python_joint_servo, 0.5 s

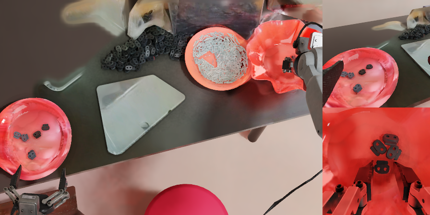R joints 26 52 -106 44 135 -35 6, 691 -453 16, 35 -6 -94, -19 -98 -1, 30. L joints 101 -65 -28 -127 -20 7 -8, 419 218 146, 95 -12 -28, -12 -99 1, 100. Camera 147 -53 1376, 31 -2 -95, -5 -100 0
right.servo_j([0.455, 0.906, -1.847, 0.764, 2.359, -0.604, 0.110])
right.gripper.move(0.030)
left.servo_j([1.770, -1.134, -0.485, -2.218, -0.346, 0.128, -0.142])
left.gripper.move(0.100)

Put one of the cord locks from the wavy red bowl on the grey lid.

right.servo_j([0.463, 0.902, -1.854, 0.774, 2.354, -0.616, 0.112])
right.gripper.move(0.014)
